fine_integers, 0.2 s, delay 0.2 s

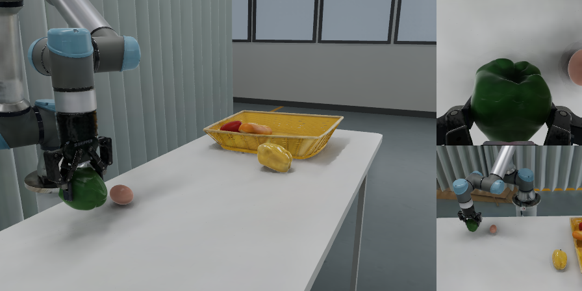R 545 -53 75, 0 0 -100, -42 91 0, 73. Camera 1364 -224 393, -83 49 -27, 51 86 0
54477,-5323,7495,-6714,30686,54,7338

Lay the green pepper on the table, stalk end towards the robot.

56290,-10938,5628,-428,31405,41,3321
